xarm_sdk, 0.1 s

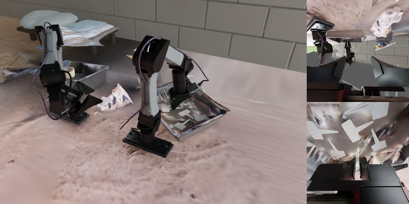R 243 -243 84, 8 -10 -99, -79 -61 0, 11. L 2 35 197, 65 -34 -68, 51 86 6, 87. Camera -699 -635 790, 73 39 -56, 47 -88 -1
right.set_servo_cartesian([243.2, -242.7, 83.5, -180.0, -7.4, -52.2])
right.set_gripper_position(103)
left.set_servo_cartesian([1.6, 35.3, 196.8, 174.7, 47.0, 145.5])
left.set_gripper_position(850)

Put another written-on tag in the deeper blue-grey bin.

right.set_servo_cartesian([217.1, -198.0, 143.4, -174.3, 2.5, -46.1])
right.set_gripper_position(0)
